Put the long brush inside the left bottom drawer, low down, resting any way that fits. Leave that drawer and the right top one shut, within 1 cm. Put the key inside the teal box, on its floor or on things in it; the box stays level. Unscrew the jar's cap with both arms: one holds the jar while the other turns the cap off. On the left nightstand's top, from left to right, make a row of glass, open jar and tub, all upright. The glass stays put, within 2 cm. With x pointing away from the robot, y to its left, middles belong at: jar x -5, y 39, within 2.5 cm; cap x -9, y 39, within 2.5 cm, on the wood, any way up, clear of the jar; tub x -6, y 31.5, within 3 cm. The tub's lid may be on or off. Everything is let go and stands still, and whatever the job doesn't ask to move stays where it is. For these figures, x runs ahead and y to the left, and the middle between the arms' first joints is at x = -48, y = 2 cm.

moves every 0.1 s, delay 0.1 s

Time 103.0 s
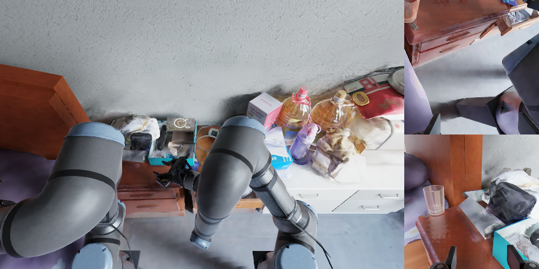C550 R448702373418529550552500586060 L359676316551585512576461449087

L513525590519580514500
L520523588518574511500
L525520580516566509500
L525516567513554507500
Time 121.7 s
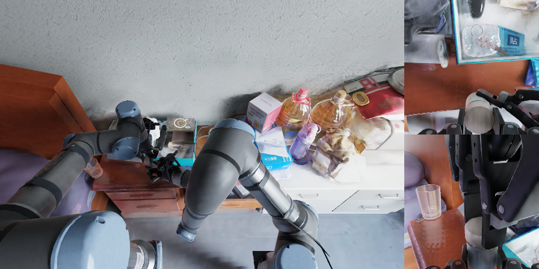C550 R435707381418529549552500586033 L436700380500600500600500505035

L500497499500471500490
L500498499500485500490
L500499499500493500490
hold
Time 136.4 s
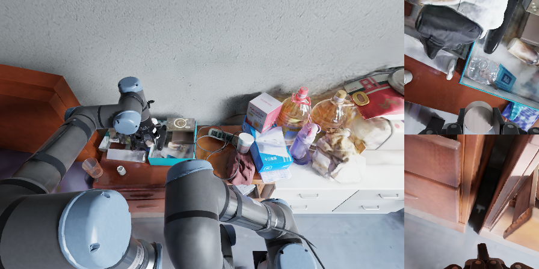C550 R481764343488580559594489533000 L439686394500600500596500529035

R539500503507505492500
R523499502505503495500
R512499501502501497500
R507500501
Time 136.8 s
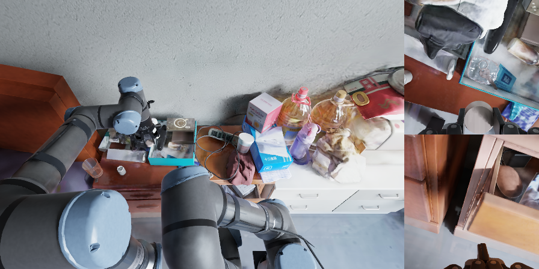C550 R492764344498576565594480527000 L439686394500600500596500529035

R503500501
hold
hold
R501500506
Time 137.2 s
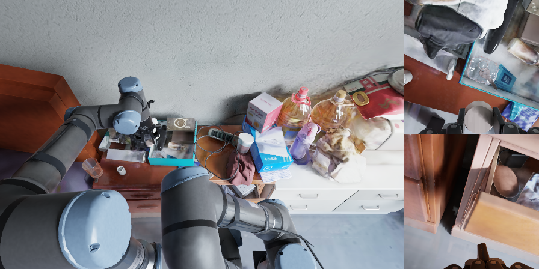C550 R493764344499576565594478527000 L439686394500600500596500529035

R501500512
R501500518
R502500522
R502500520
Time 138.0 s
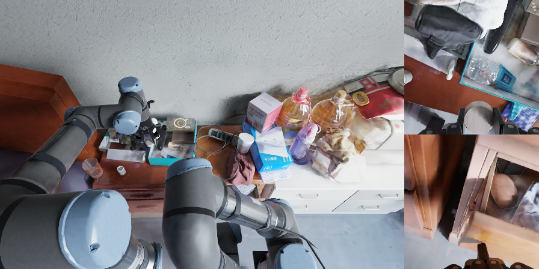C550 R493764351499576565594478527000 L439686394500600500596500529035

R502500525
R502500525
R502500525
R502501525
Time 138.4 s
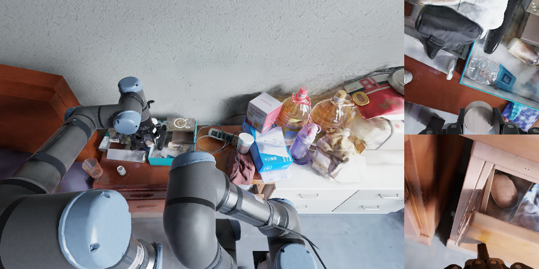C550 R493764357499576565594478527000 L439686394500600500596500529035

R502501525
R502501523
R502501523
R501501523
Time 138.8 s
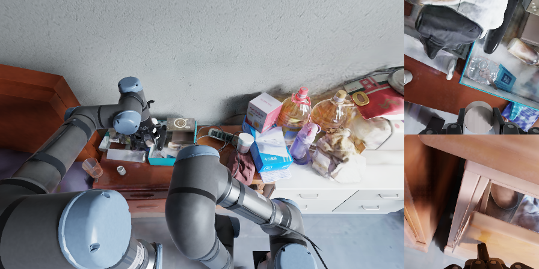C550 R493764363499576565594478527000 L439686394500600500596500529035

R501501519
R501500518
R501500518
R501500514
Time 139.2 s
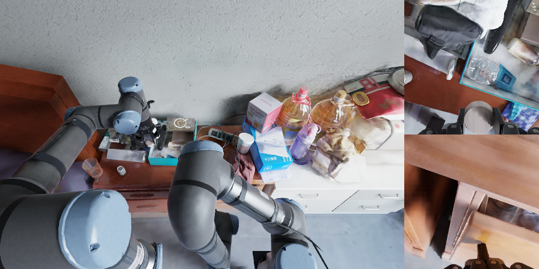C550 R493764368499576565594478527000 L439686394500600500596500529035

R501501510
R501499500
R501498491499500501500
R501497484
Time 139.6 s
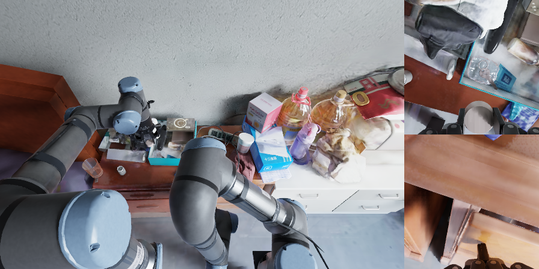C550 R493764370499576565594478527000 L439686394500600500596500529035

R500496480
R501493478495500502500
R501491478491501504500
R502489478488501505500
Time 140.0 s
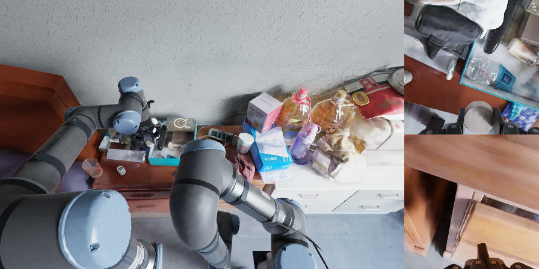C550 R493763366498577564594480527000 L439686394500600500596500529035

R502491482489501505500
R503490482488501505500
R503489482487501506500
R503488481485501506500
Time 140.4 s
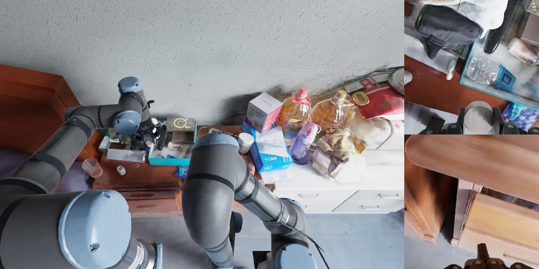C550 R493760361495583556595486528000 L439686394500600500596500529035

R503490485488500505500
R503490484487500505500
R503489483486500506500
R503490484487500505500
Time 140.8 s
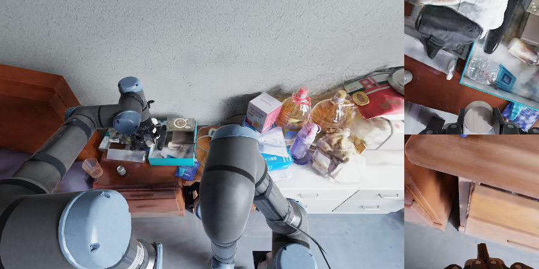C550 R494757357491589545596495529000 L439686394500600500596500529035

R503490485488501505500
R502491486489501505500
R502493490492501503500
R501496493494500502500
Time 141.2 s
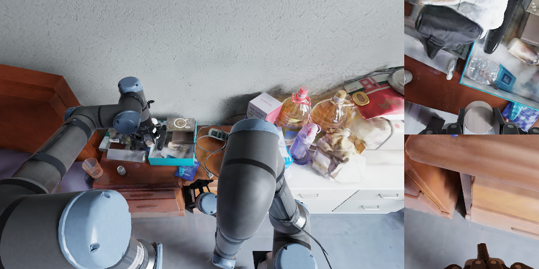C550 R494755354488592537596501528000 L439686394500600500596500529035

R501498496497500501500
R501499498
hold
hold
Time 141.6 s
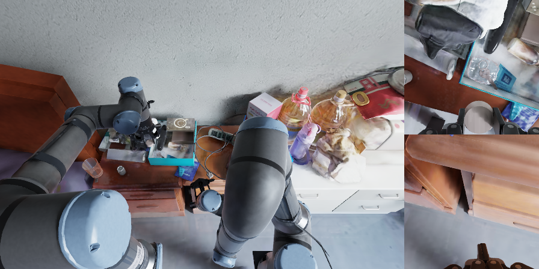C550 R494755352487593534596503528000 L439686394500600500596500529035

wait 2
L490507498
L463523489
L430546474
L402567455
L416558459
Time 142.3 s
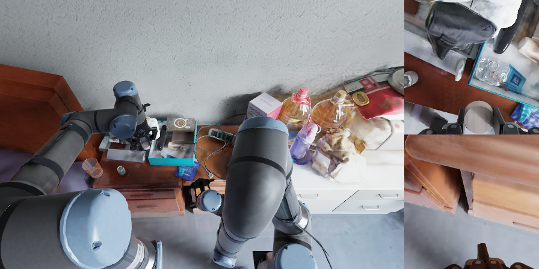C550 R495755352487593534596503528000 L432691392500600500596500529035

L413566445
L423564439
L437556443
L456541456
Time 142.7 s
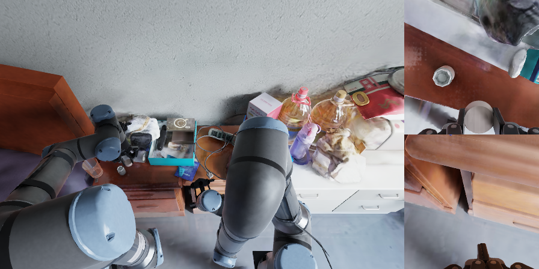C550 R495755352487593534596503528000 L411707379500600500596500529035

L474525472
L487513485
L494506493
L497503497
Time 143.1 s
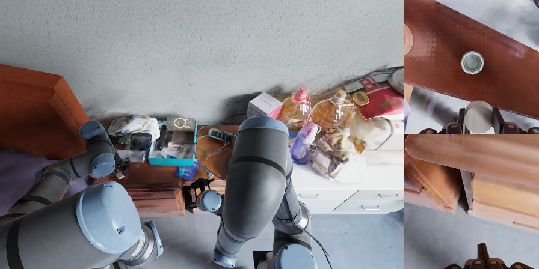C550 R495755352487593534596503528000 L403714370500600500596500529035

L498501498
L499501499
hold
hold
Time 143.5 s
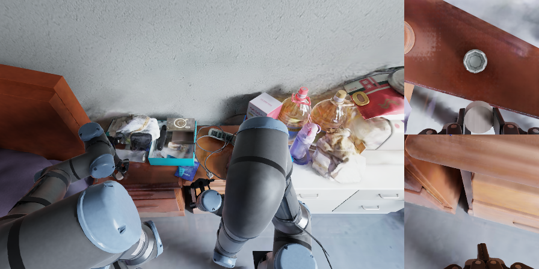C550 R495755352487593534596503528000 L402715370500600500596500529035

hold
L500506501
L500512501
L500517501
L501522500
L501521500
L501523500
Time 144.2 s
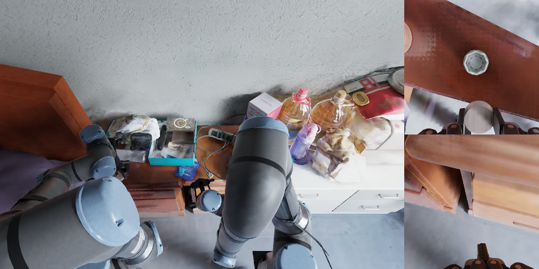C550 R495755352487593534596503528000 L402718370500600500596500529035

L500523501
L500524501
L500523501
L498520505
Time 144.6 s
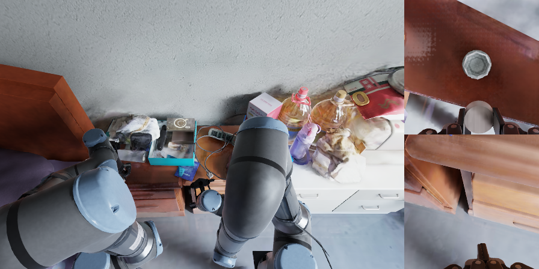C550 R495755352487593534596503528000 L402724370500600500596500529035

L496518509
L495516510
L495514510
L496509508
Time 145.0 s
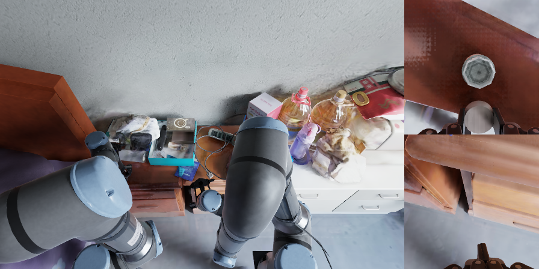C550 R495755352487593534596503528000 L401728371500600500596500529035

L497506505
L498503503
L499501502
L499501502500501500514
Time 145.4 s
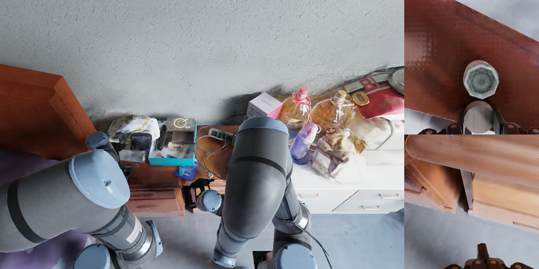C550 R495755352487593534596503528000 L400730372500600500596500529035

L499500502500501500511
L499500502500501500511
L500500501500500500511
L500500501500500500511
